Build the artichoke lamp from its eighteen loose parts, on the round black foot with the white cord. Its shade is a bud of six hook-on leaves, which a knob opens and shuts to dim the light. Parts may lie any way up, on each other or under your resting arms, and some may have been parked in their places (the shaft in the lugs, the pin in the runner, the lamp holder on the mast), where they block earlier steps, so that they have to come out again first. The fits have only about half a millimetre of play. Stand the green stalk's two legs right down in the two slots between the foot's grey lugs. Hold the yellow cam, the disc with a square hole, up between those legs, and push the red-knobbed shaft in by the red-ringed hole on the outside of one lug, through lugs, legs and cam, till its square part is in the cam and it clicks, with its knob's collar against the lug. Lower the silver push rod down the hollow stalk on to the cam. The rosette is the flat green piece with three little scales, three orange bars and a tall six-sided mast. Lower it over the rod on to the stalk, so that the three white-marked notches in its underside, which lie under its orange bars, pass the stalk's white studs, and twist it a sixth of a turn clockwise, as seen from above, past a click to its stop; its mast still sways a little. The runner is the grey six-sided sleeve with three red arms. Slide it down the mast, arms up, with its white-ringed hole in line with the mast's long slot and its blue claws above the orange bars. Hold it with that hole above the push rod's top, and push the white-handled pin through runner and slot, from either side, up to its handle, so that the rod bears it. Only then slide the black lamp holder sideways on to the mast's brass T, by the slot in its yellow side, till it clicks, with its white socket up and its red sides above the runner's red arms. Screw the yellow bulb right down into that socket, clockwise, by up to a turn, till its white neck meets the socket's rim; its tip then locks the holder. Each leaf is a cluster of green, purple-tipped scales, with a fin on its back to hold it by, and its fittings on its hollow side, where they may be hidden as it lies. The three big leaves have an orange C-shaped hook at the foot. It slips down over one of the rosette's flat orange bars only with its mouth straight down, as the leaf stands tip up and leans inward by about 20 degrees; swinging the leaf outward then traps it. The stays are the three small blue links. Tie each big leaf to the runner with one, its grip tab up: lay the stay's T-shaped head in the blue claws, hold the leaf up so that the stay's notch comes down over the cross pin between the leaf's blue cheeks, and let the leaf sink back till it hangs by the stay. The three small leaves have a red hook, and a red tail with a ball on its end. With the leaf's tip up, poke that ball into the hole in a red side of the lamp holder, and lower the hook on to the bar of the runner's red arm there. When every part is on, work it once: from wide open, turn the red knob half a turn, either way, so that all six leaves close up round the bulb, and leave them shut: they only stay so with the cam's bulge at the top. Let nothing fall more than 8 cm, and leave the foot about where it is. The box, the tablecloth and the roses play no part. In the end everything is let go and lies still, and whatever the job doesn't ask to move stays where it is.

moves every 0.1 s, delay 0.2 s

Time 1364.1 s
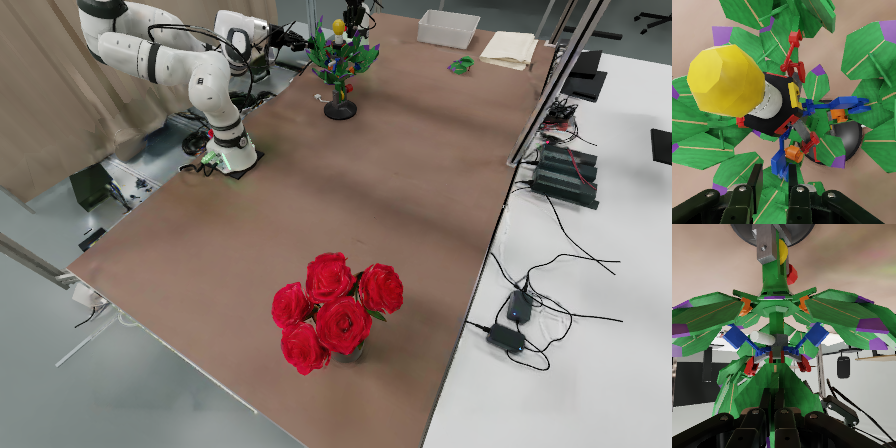C553 R480640576591535523477498597008e328594508 L518641593489586451450538578024e509553738

hold
hold
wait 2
R500499502
R500498503
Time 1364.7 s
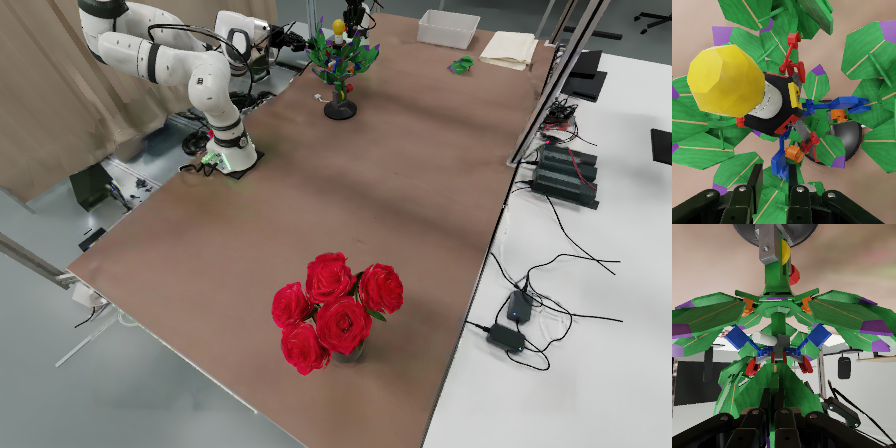C553 R480641576591535522477499597008e328594509 L518641593489586451450538578024e509553738

R500498503
R500498502
R500498501
R500498501
R500498501
R500498501
R500498501
R500498501
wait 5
R500499500501499499493
hold
hold
